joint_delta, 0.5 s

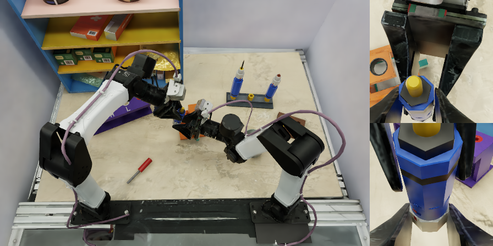R joints 40 104 32 75 -29 3, 285 44 143, 37 93 5, 93 -37 -3, 28. L joints -27 95 83 -50 55 59, 283 33 210, -12 -86 -50, -99 15 -2, 26. Camera -165 22 949, 49 0 -87, -1 -100 0

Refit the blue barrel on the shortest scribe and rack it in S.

R472525537492376482472 L509580610313528671474
